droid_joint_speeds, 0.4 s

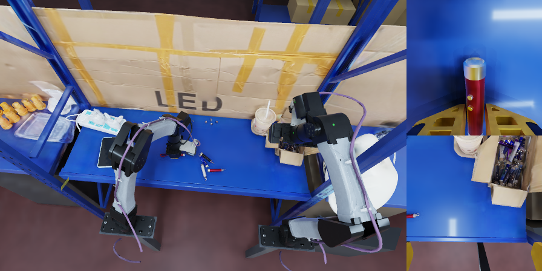R joints 16 78 98 -84 6 14, 273 -253 313, 44 1 -90, 0 -100 -1, 93. L joints -23 117 77 -52 -1 67, 331 169 13, -3 2 -100, -100 1 3, 12. Camera -158 23 967, 53 2 -85, 7 -100 2

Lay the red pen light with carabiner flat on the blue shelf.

[0.00, 0.00, 0.00, 0.00, 0.00, 0.00, 0.00, -0.01, -0.02, 0.02, -0.05, 0.01, -0.03, 0.68]
